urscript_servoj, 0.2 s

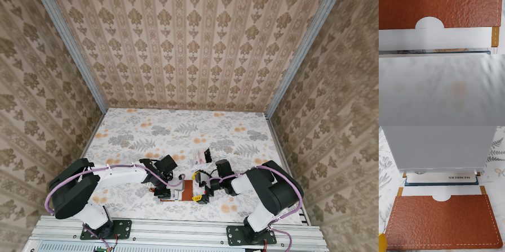R joints 22 95 20 25 -55 -45, 184 -65 22, -4 90 -43, 100 4 0, 92. L joints -53 92 48 -34 10 37, 168 59 19, -1 -28 -96, -100 -3 2, 41. Camera -116 -40 837, 65 1 -76, 3 -100 1
servoj([0.3858, 1.6599, 0.3469, 0.4343, -0.9645, -0.7909]) # right
rq_move(3) # right
servoj([-0.9301, 1.6016, 0.8438, -0.5963, 0.1785, 0.6415]) # left
rq_move(143) # left

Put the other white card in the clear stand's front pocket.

rq_move(0) # right
servoj([-0.9321, 1.6323, 0.8308, -0.5331, 0.1710, 0.6374]) # left
